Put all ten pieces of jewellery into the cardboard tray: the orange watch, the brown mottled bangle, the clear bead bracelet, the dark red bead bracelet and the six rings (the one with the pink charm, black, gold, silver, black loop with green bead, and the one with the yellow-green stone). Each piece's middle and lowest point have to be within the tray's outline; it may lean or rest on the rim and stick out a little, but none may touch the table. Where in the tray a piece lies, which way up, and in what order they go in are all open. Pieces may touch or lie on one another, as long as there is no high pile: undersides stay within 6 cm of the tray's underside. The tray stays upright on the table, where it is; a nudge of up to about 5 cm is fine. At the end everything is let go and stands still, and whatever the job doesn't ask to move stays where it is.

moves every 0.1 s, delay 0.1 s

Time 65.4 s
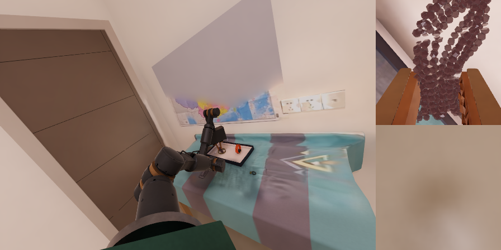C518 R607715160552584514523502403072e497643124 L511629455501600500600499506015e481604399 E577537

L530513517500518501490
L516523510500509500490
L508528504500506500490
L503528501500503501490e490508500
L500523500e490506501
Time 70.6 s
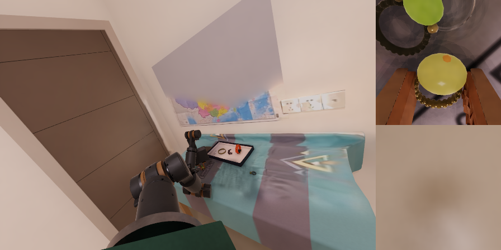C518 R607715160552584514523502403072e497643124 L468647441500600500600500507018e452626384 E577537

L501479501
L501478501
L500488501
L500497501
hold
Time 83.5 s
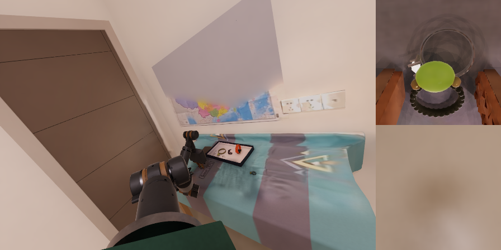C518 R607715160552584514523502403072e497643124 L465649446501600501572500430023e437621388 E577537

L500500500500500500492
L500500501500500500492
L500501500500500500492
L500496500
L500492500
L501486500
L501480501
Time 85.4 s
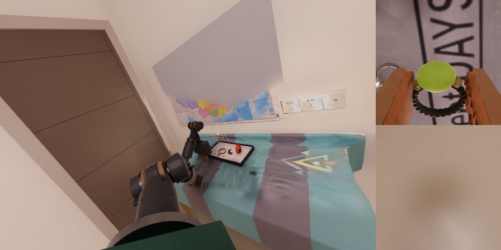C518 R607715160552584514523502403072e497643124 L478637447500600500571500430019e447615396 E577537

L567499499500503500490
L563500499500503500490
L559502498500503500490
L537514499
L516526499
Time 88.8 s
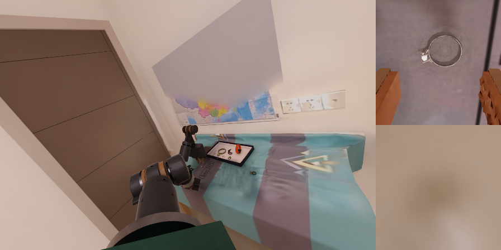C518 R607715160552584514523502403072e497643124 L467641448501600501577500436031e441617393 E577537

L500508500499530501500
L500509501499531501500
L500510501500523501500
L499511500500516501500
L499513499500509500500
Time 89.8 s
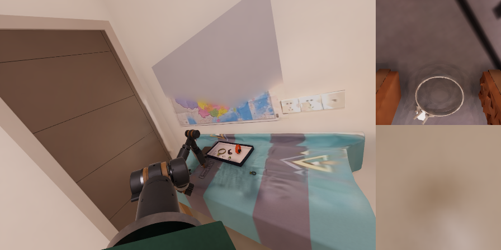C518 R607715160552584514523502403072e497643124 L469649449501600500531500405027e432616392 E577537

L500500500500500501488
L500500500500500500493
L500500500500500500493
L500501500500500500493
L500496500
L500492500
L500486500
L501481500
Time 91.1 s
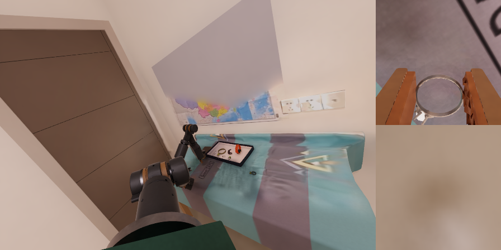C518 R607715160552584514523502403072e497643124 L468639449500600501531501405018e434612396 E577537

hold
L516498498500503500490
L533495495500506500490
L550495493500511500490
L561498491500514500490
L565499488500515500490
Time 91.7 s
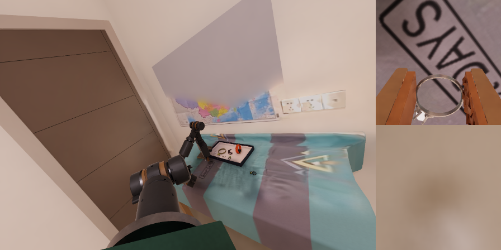C518 R607715160552584514523502403072e497643124 L484638446500600500519500402018e441609400 E577537

L564499486500515499490
L561498482500514499490
L561498479500514500490
L557500479500514500490
L553502480500513500490
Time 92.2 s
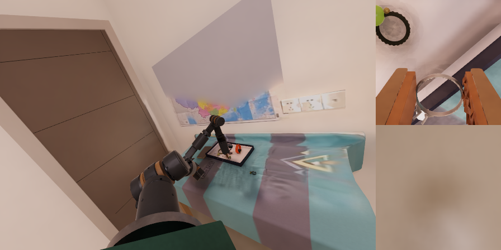C518 R607715160552584514523502403072e497643124 L518637437500600500492500400018e457603406 E577537

L533514487500509500490
L514525494500505500490
L504524497
L499518499
L499509500
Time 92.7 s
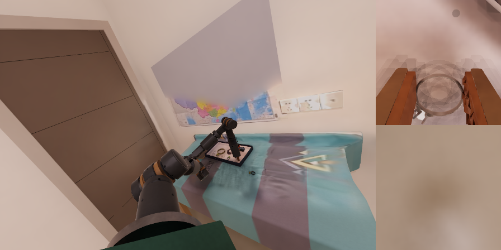C518 R607715160552584514523502403072e497643124 L530646433500600500481500402018e464604405 E577537

L499503500
hold
hold
L500500500501500500514
L500500500500500500512
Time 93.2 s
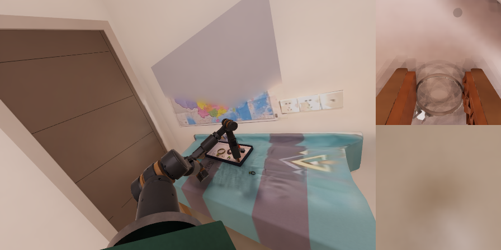C518 R607715160552584514523502403072e497643124 L530648433500600500481500402020e464605405 E577537

L500500500500500500506
hold
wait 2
L500484500
L500468500
L506470490500509499500
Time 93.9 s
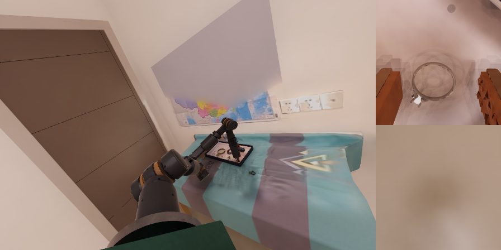C518 R607715160552584514523502403072e497643124 L529646432500600500481500402030e464604405 E577537

L509477479500519499500
L511488471500525499500
L513497467501528499500
L511500468501529500500
L508500471500528500500
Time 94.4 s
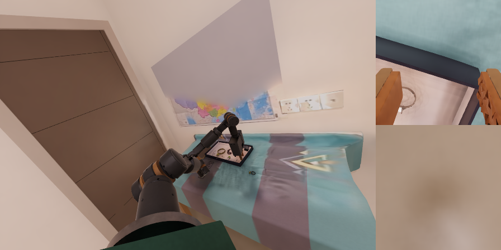C518 R607715160552584514523502403072e497643124 L535636419501600501443501418030e467600407 E577537

L507499472500528500500
L506498472500528500500
L507499470500520500500
L507500466500513500500
L505500480500506500500
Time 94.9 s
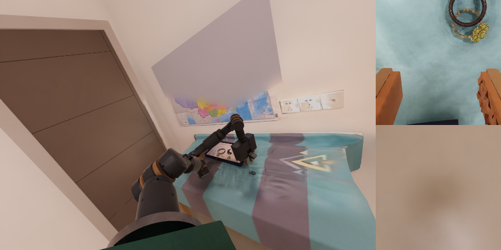C518 R607715160552584514523502403072e497643124 L539636403501600500412501452030e470600407 E577537

L502500495
hold
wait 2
L497510499500498500500
L494521497500496500500
L494524497500496500500
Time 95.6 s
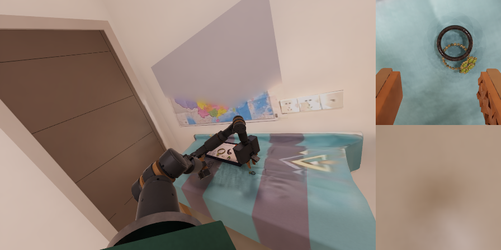C518 R607715160552584514523502403072e497643124 L539638399501600500412501453030e471602405 E577537

L495521498
L497518498
L499516499
L499512500
L499508500
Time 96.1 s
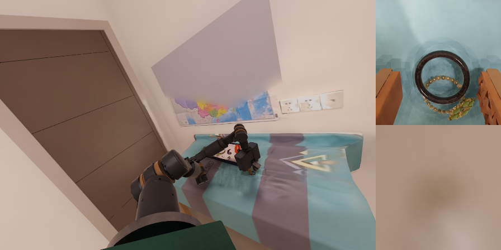C518 R607715160552584514523502403072e497643124 L538648399501600500413501451030e466607403 E577537

L500504500
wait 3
L500499500
L500498499
L500498500500500500483
L500499500500500500483
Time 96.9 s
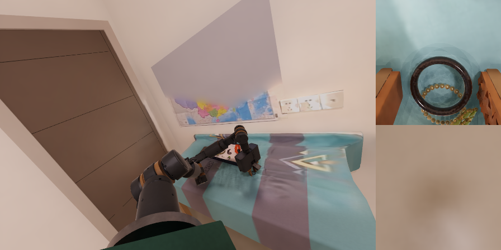C518 R607715160552584514523502403072e497643124 L538649399501600500413501451026e466607403 E577537

L500500500500499500491
L500500500500500500492
L500500500500500500492
L500496500
L499492500
L500485500
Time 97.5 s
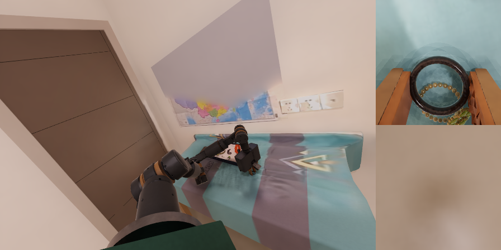C518 R607715160552584514523502403072e497643124 L538648398501600500413501450021e466607403 E577537

L501480500
L501478501
L501479501
L501488500
L501497500
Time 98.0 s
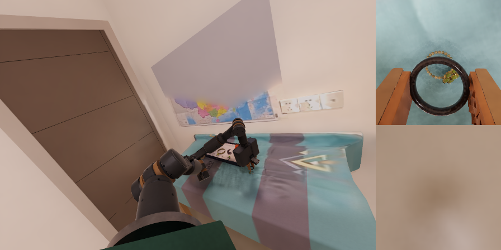C518 R607715160552584514523502403072e497643124 L538639398501600500413501450021e469603405 E577537

hold
hold
L500488509500499500490
L500476518500498501490
L502478537500490500490
L504485551500484499490
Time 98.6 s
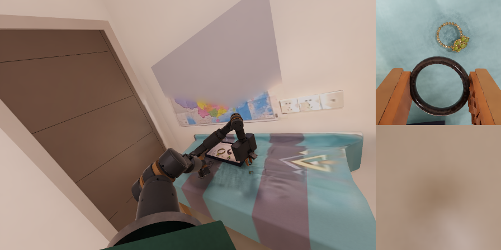C518 R607715160552584514523502403072e497643124 L538632404500600500415500447021e471599407 E577537

L502492558501482500490
L502498559501482500490
L502504552500484500490
L501508546500485500490
L501518529500491500490
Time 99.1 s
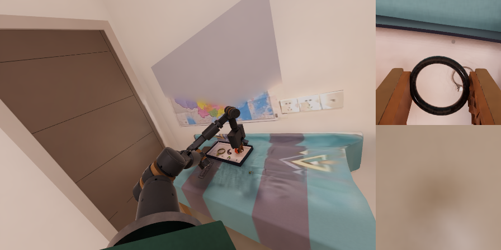C518 R607715160552584514523502403072e497643124 L539631433501600500436500423021e471592410 E577537

L500527513500497501490
L499529505
L498528502499499500490
L499523501
L499517500
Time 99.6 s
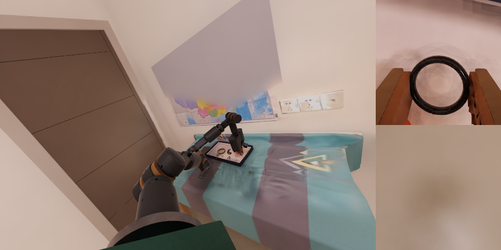C518 R607715160552584514523502403072e497643124 L539644440501600500441500419021e471594410 E577537

L499509499
L499503500
hold
hold
hold
L500500500500500500514
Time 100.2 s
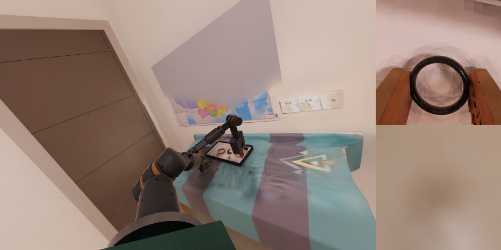C518 R607715160552584514523502403072e497643124 L539647440500600500441500419021e471596409 E577537

L500500500500500500512
L500500500500500500506
hold
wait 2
L500483500
L500466500
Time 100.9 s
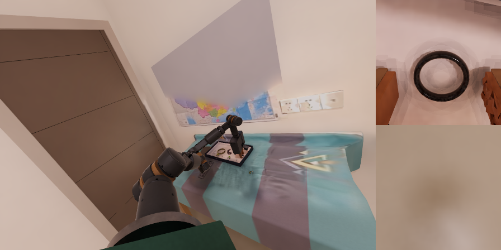C518 R607715160552584514523502403072e497643124 L539646439500600500441500420033e471596409 E577537

L500457488501495500500
L499454474501491500500
L499475455500486499500
L497496441500481499500
L496511437500480500500
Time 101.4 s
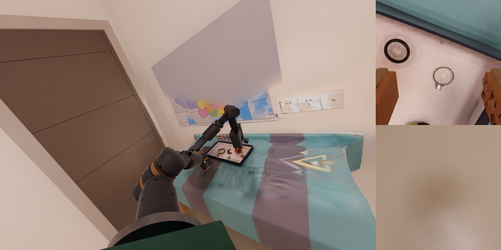C518 R607715160552584514523502403072e497643124 L538628425500600501457501410033e473596408 E577537

L496517439500479500500
L497524453499488499500
L498530467499496499500
L498519484
L499505496
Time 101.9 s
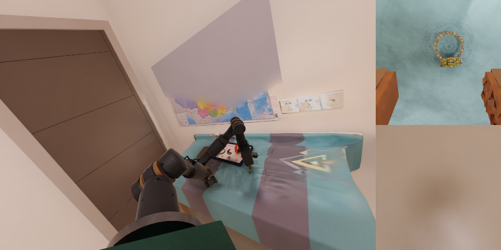C518 R607715160552584514523502403072e497643124 L536639401501600500480500402033e473612397 E577537

hold
hold
L500509501500497500500
L500519501501494501500
L499518500500496501500
L499514500
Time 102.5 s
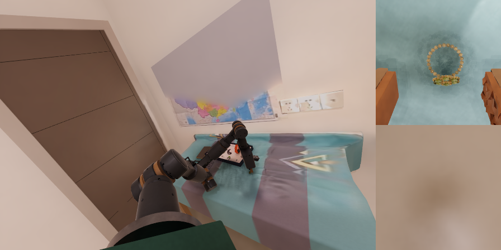C518 R607715160552584514523502403072e497643124 L536644401500600501485501401033e472615395 E577537

L499512501
L500512500
L500506499
hold
L500500500500500500477
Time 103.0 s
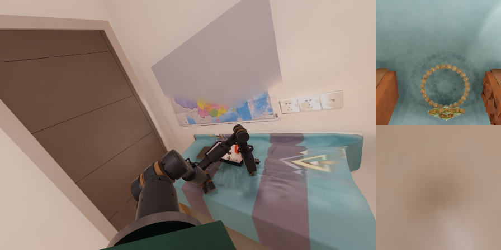C518 R607715160552584514523502403072e497643124 L536649401500600500486500401033e470616394 E577537

L500500500500500500477
L500500500500500500485
L500500500500500500493
L500500500500500500493
L500500500500500500493
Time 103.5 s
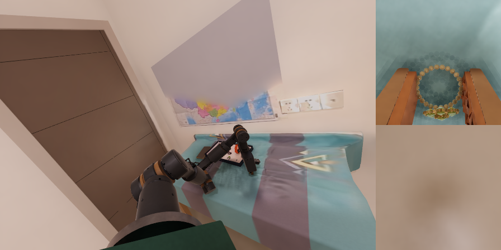C518 R607715160552584514523502403072e497643124 L536649401500600500486500401017e470616394 E577537

L500496500
L500492500
L500486500
L500481500
L501479501
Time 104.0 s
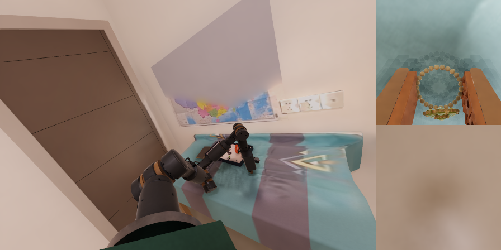C518 R607715160552584514523502403072e497643124 L536646400500600500485500401017e471616394 E577537

L501479501
L501487501
L501497500
hold
hold
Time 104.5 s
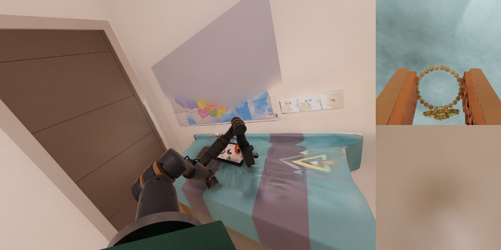C518 R607715160552584514523502403072e497643124 L537638401500600500485500401017e475612397 E577537

L498488510
L496476519
L493478537501498499490
L490485550501497499490
L485492556500496500490
L482498557500496500490
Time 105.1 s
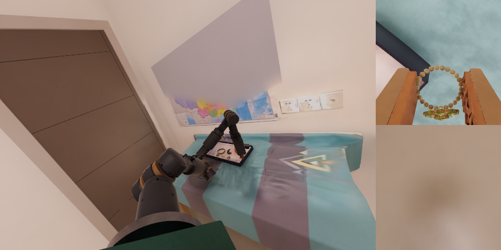C518 R607715160552584514523502403072e497643124 L532630418501600500488500401017e472605403 E577537

L481504551501496500490
L481508545501496501490
L487519528
L494527513
L496531505
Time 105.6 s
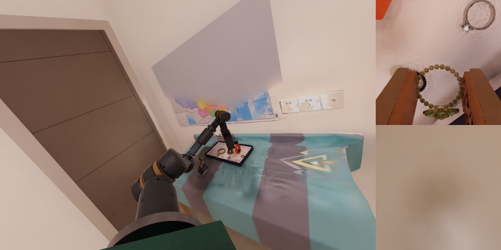C518 R607715160552584514523502403072e497643124 L525635440501600501493501400017e464600408 E577537

L497529502
L498523500
L499517499
L500508500
L500502500
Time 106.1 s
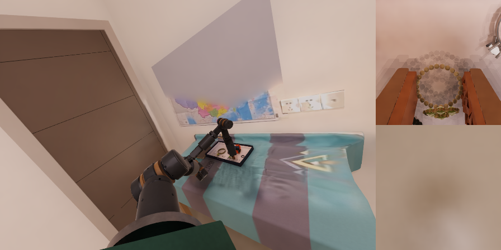C518 R607715160552584514523502403072e497643124 L524647441500600501493501400017e462604405 E577537

hold
hold
L500500500500500500514
L500500500500500500512
L499500500500500500506
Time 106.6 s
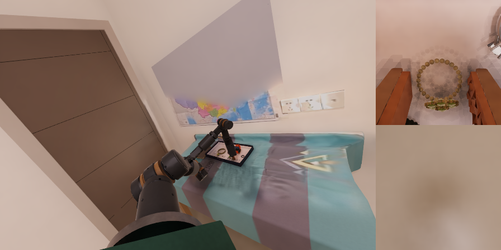C518 R607715160552584514523502403072e497643124 L524647441500600501493501400022e461604405 E577537

hold
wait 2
L500487500
L500473500
L500458502
L499449503
